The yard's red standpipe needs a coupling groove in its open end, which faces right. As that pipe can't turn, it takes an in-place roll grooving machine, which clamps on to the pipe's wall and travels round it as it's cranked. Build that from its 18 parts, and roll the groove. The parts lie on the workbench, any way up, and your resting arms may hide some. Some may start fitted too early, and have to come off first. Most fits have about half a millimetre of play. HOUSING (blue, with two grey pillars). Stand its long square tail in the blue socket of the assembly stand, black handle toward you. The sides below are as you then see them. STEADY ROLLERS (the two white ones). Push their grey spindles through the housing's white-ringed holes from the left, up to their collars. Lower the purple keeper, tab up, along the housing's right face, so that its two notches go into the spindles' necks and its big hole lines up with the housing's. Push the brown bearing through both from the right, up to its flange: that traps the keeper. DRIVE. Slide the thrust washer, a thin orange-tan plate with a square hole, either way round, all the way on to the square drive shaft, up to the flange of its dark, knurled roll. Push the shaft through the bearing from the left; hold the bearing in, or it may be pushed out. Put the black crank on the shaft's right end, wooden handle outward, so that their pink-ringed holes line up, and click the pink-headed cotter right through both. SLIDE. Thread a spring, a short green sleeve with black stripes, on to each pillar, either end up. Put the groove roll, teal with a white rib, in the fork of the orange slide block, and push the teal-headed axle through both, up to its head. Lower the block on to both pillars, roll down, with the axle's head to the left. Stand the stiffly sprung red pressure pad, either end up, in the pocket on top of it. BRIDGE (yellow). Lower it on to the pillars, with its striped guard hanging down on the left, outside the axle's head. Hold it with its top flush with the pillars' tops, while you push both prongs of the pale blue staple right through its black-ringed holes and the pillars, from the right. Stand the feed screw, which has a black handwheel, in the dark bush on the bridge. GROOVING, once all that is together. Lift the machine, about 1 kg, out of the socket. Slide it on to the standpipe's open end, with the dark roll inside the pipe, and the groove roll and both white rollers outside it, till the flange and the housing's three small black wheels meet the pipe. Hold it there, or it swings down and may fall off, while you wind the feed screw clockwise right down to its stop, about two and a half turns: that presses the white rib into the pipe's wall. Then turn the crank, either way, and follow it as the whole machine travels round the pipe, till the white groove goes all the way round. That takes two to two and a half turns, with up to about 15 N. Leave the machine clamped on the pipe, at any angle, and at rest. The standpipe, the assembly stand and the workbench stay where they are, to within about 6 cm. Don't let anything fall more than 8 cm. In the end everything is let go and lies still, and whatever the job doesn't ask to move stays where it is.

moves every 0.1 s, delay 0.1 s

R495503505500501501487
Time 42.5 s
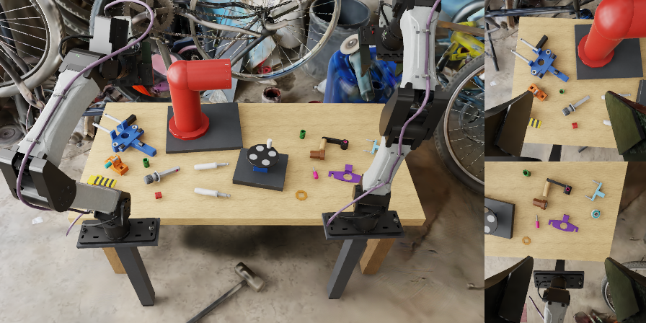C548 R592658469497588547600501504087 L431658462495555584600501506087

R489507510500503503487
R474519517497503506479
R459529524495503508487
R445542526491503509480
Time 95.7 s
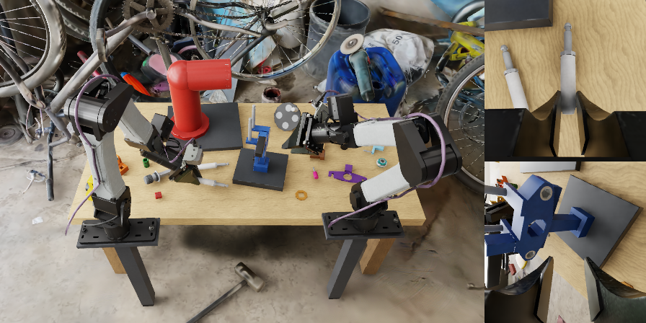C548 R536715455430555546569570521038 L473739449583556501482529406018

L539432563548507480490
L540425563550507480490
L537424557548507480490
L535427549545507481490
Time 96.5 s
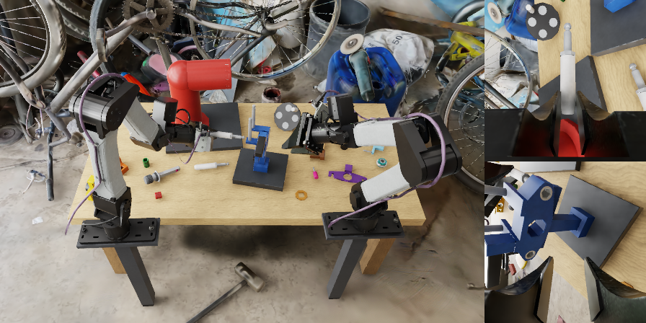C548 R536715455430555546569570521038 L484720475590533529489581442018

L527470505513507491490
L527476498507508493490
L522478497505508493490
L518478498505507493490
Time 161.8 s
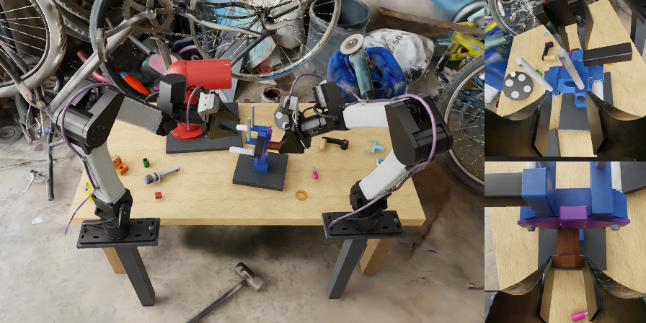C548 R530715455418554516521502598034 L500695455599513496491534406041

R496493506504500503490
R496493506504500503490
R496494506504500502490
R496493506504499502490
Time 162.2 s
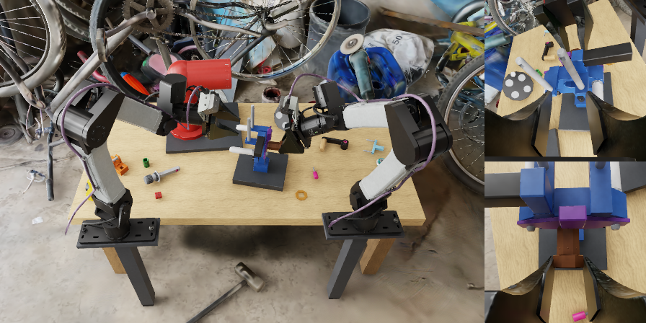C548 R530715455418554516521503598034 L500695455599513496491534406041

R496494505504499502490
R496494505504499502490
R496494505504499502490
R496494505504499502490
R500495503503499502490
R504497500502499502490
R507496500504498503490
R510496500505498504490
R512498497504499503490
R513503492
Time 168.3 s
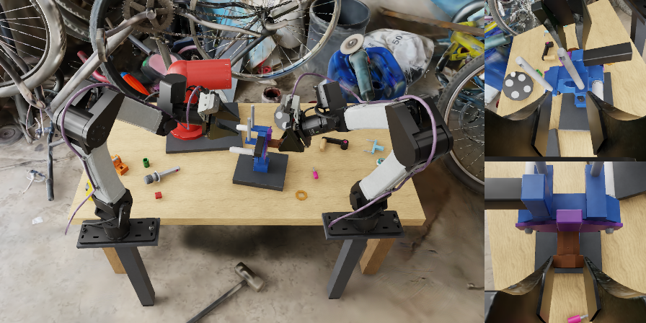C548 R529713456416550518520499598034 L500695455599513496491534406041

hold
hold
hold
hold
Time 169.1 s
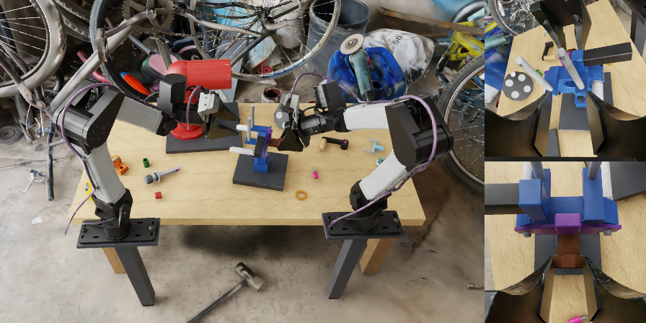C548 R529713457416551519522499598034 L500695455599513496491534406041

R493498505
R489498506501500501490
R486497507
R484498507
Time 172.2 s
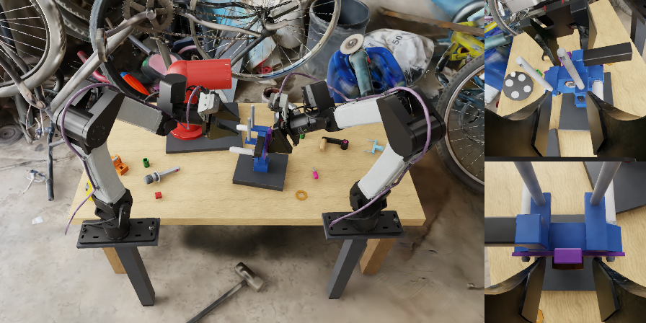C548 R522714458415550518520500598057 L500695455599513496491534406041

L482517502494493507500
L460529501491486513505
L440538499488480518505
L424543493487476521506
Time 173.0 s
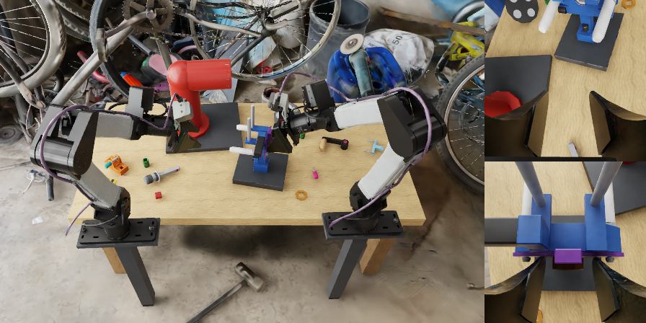C548 R522713458415550518520499598057 L465710456587540529523519405051

L426544459479483515500
L432540454479486512500
L437537450478487509500
L442531454481488505500
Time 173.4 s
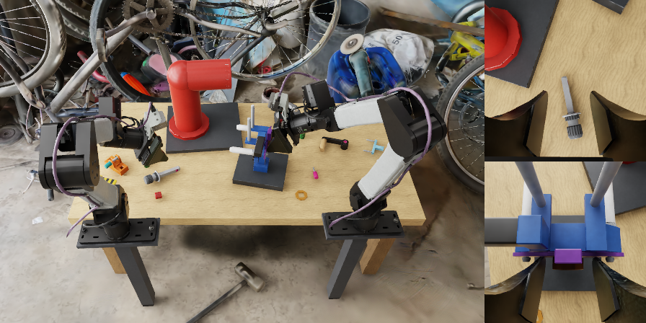C548 R522713458415550518520499598057 L437721449570558542546508412051

L446525460483488502500
L463523475489491500500
L477519491496494500500
L497514495498500499500
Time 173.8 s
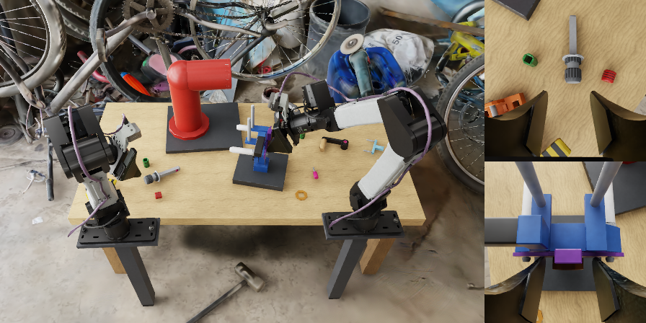C548 R522713458415550518520499598057 L423729444563563545558500419051

L506511493497501498500
L509509491496501497500
L509507490496501497500
L508506490496501497500
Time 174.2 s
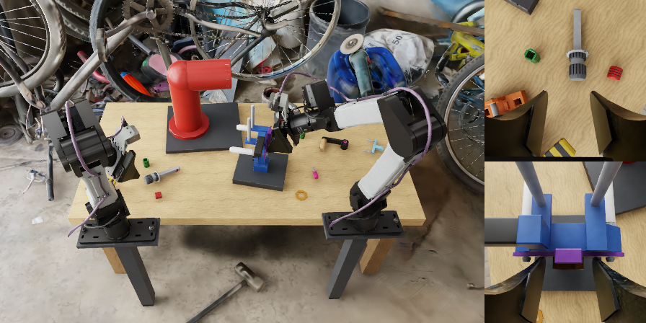C548 R522713458415550518520500598057 L422730445562563546558501419051

L508505490495501497500
L509505489495501497500
L509505489495500497500
L508504490496500497500
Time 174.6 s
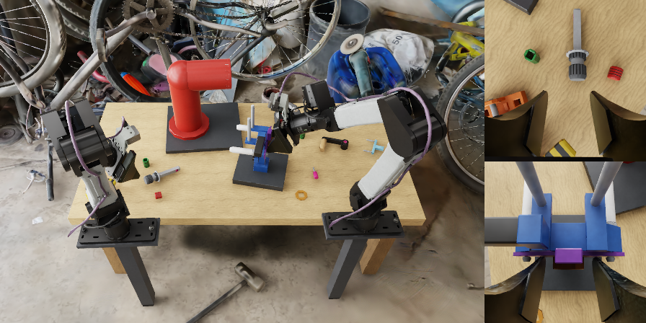C548 R522713458415550518520500598057 L423730444563563545558500418051

L505502493497500498500
L503500496
L502500497
L502500497
L502500497
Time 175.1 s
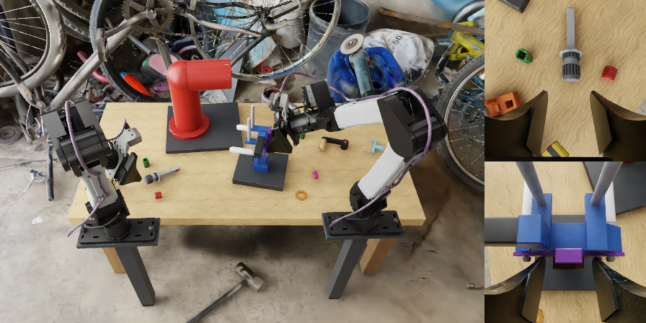C548 R522713458415550518520500598057 L424731443564563544558498418051

L502500498
hold
hold
hold
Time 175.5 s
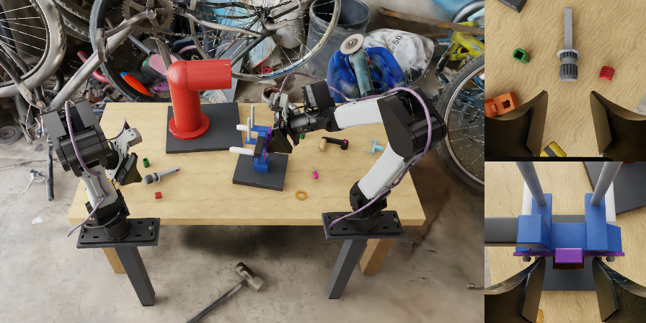C548 R522713458415550518520500598057 L425731442564564543558497418051

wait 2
L498500506502499501500
L496502513505498502500
L498507518506498502500
L499511523508497503500
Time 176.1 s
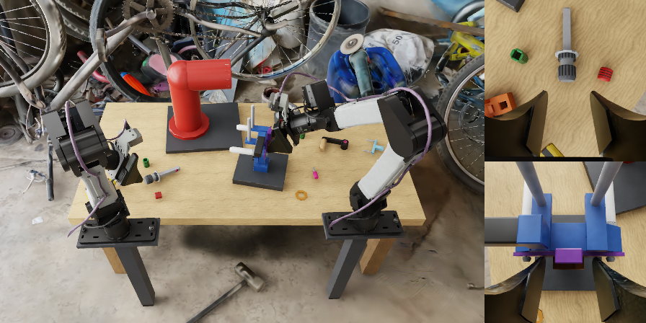C548 R522713458415550518520500598057 L425732442564563543558497419051

L503514522507498502494
L504516519505498502495
L502513517504499502494
L500511514504499502500
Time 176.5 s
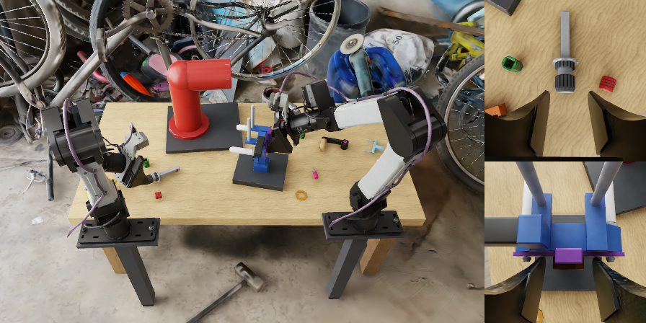C548 R522713458415550518520500598057 L430738444565563542558495419045

L498508514504498502500
L498508513504499502500
L498507513504499502500
L498507514505499502500
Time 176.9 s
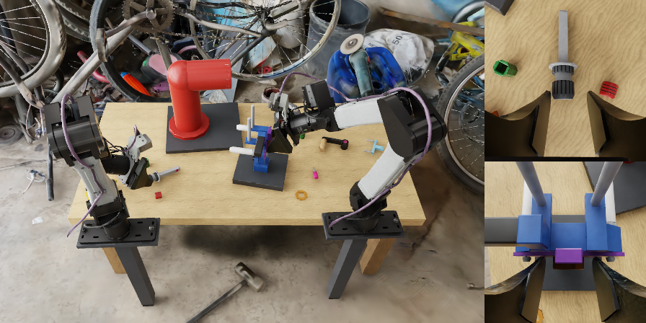C548 R522713458415550518520500598057 L431740444566563542558494419044

L499507513505499503500
L499507512504499503500
L499506510503499502500
L498506507502499501500
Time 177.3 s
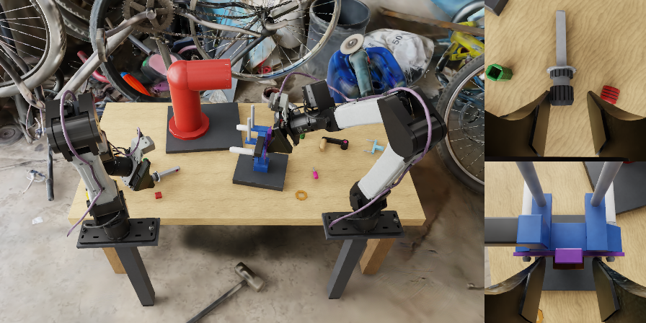C548 R522713458415550518520500598057 L432743444566563541558493419044

L497504507
L497502508503500502500
L497501508504500502500
L496501508504500502500
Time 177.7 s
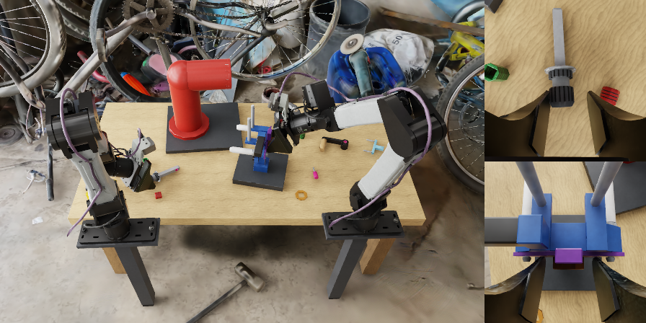C548 R522713458415550518520500598057 L433743444566563541558492419044

L496501508504500502500
L496500509504500502500
L496500508503500502500
L497500506503500502500
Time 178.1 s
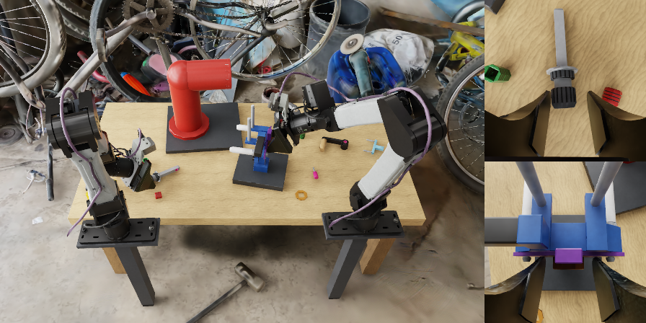C548 R522713458415550518520500598057 L432744445565563542558494419044

L498500505
L498499503
hold
hold
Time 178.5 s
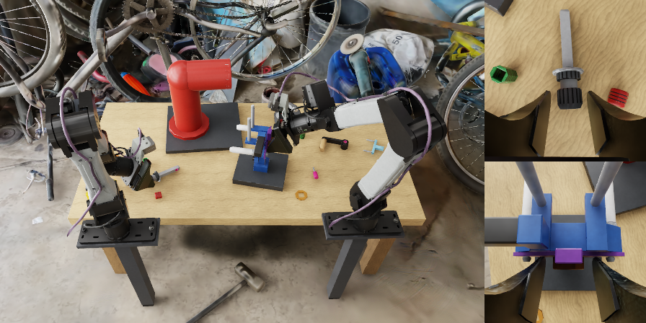C548 R522713458415550518520500598057 L432744446564563543558496419044

hold
L500498495498500499500
L500497490496500498500
L499493489496501498500
L498490490497501498500
L496486494
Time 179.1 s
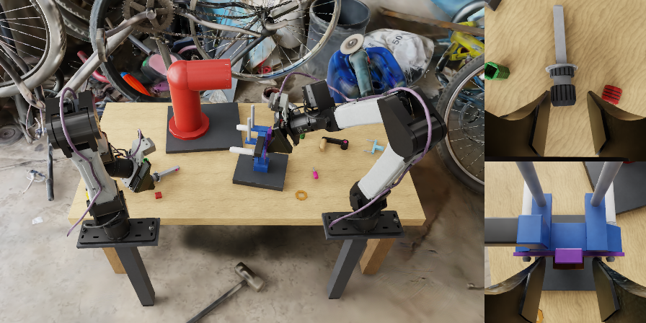C548 R522713458415550518520500598057 L432744443565564540558492419044

L495484497
L496483497
L496483496
L497483495
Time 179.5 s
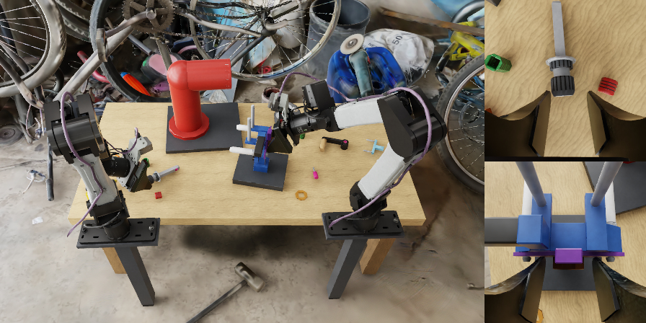C548 R522713458415550518520500598057 L430741442564565541558493419044

L498482494
L499480491500500497500
L500478488499500497500
L495471490502498498506
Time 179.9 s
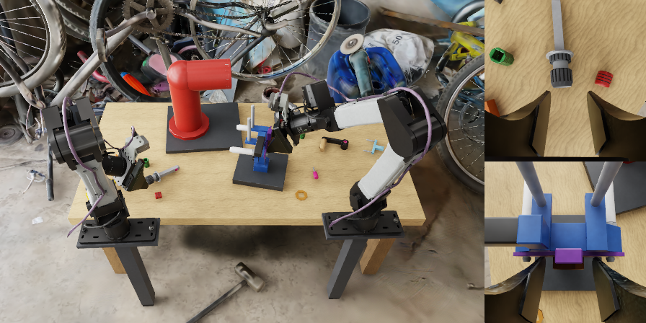C548 R522713458415550518520500598057 L428738440564565541559493420044

L491466493504497500506
L491472503507497502506
L495482509509498502500
L503494505504499500500
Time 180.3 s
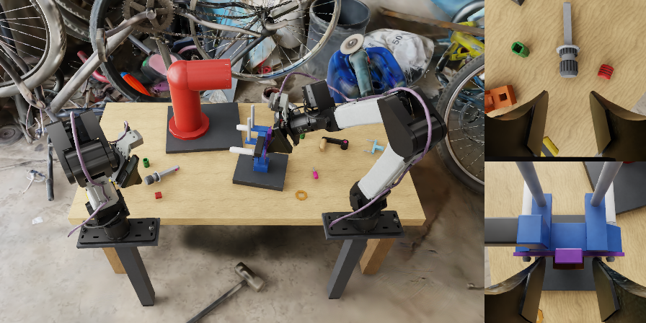C548 R522713458415550518520500598057 L424731441559565548562501422051

L506500501501500498500
L506501499
L505500499
L504499499
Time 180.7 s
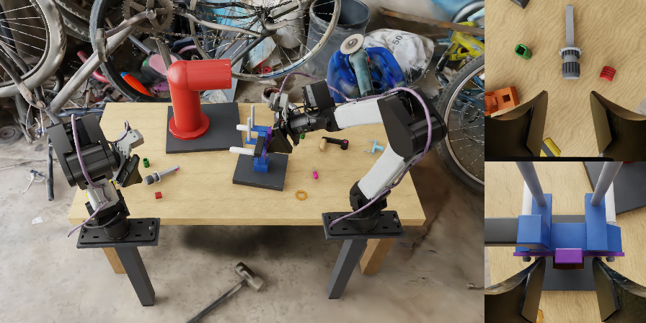C548 R522713458415550518520500598057 L425731441559565548562501422051

L504499499
L504499498
L504499498
L504499498
L504498499
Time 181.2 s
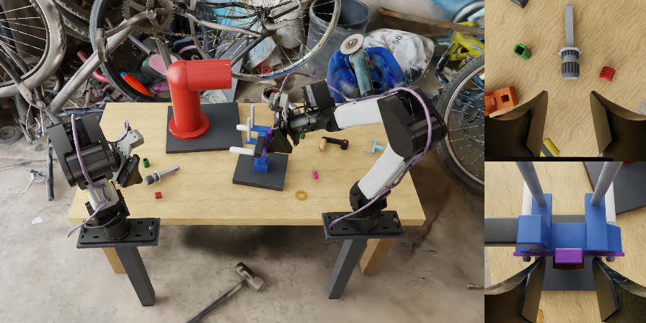C548 R522713458415550518520500598057 L425731441559565548563500422051

L503498500
L502497501
L501498501
hold
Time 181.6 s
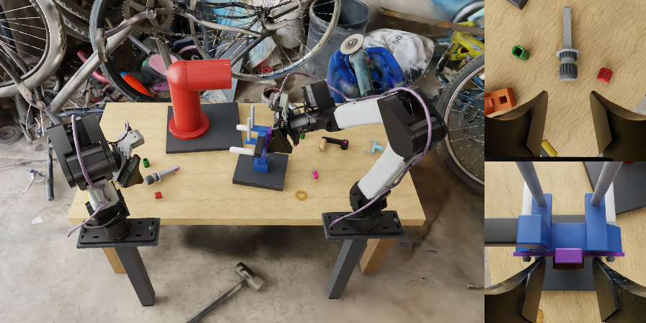C548 R522713458415550518520500598057 L425731441560564548563500422051

hold
hold
hold
L498501507502498501500
L495502514504497502500
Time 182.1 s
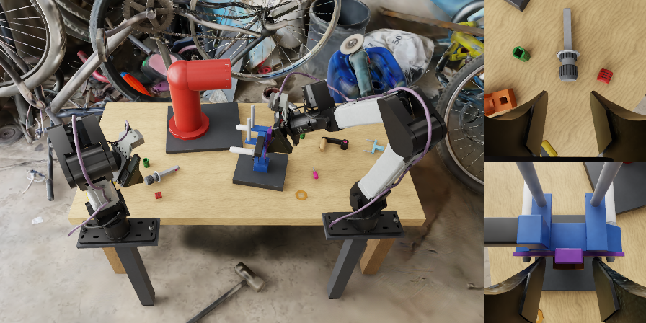C548 R522713458415550518520500598057 L426731441560563549563500422051

L497506519505496501500
L499510522505495501500
L504516517502497500495
L506519513500498500495
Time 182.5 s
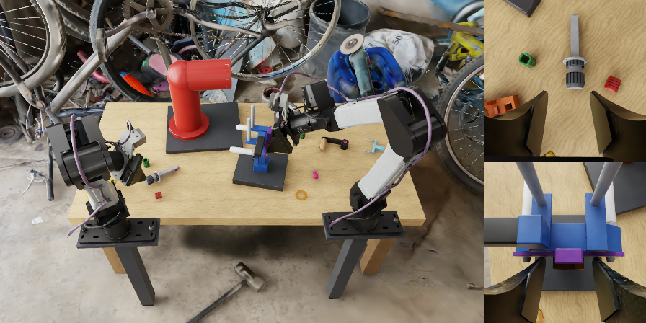C548 R522713458415550518520500598057 L428734445561561551564501423048

L503517509499498501494
L501515506499498502500
L498512506499497502500
L497512506499497503500
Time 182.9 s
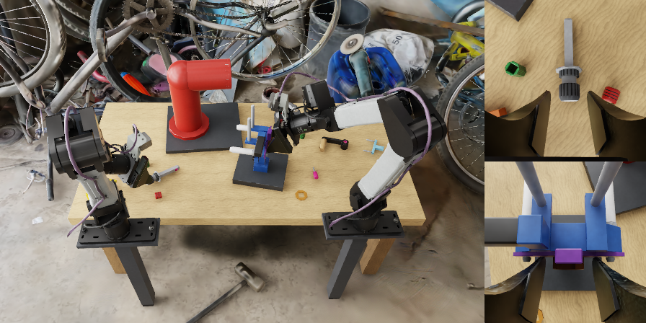C548 R522713458415550518520500598057 L431738445562560550563499422044

L497512506499497503500
L497511507500498503500
L497511506500498503500
L497511506499498504500
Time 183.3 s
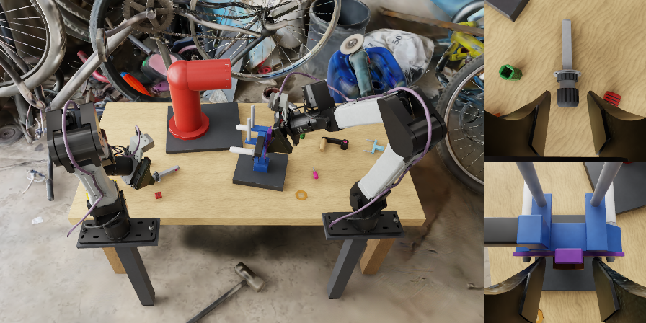C548 R522713458415550518520500598057 L432740446563560550563498423044

L497512502498498503500
L497512499497498503500
L496510499497498503500
L495508500498498503500
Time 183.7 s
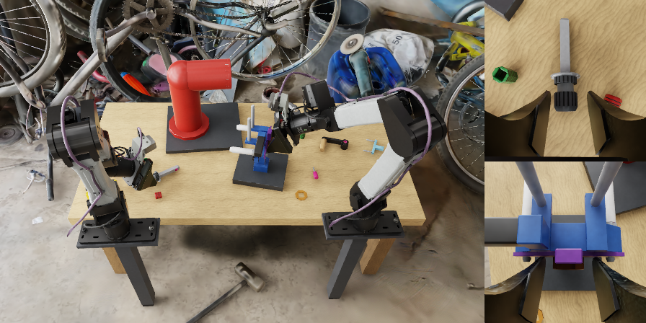C548 R522713458415550518520500598057 L433742446563561548563496422044

L494506502499498503500
L494506502498498503500
L494506501498498503500
L494506501498498503500
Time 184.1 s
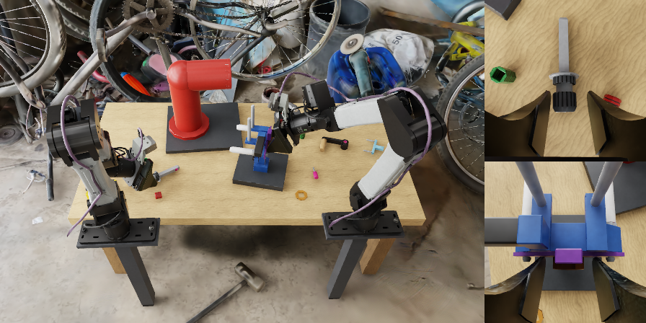C548 R522713458415550518520500598057 L433742445563561548563496423044

L495504502499498503500
L496502503
L497501503
L499501501
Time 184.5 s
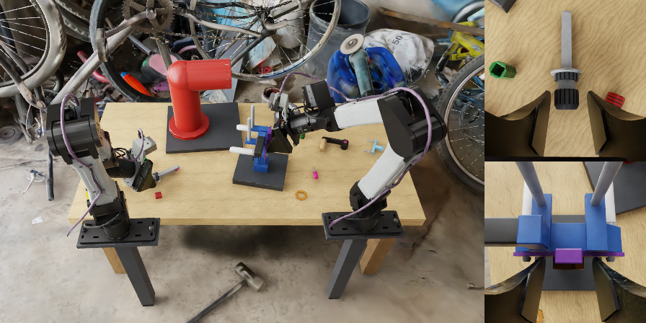C548 R522713458415550518520500598057 L432744446560563548565497424044

L500500501
hold
hold
hold
L501499500501501500460
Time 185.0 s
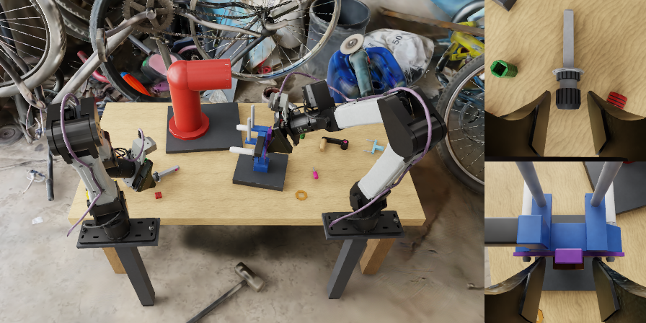C548 R522713458415550518520500598057 L432744446560564549565497424036

L500499500501501500460
L500499500501501500473
L500499500500500500473
L500499500500500500472
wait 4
R507502496499499499500 L502498496498500499490
R514503491497499498500 L503496491495500498490
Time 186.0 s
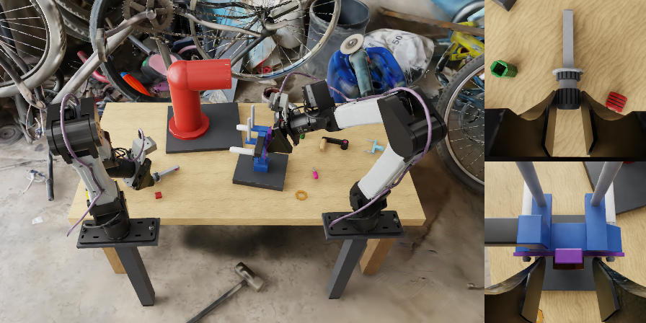C548 R522713458415550518520500598057 L432744446560564548565497424028

R520503488496498498500 L503492491495500498490
R525504487496498498500 L503489493496500499490
R526508482492500497500 L500485500499500499490
R526512478489502496500 L498482505501499500490
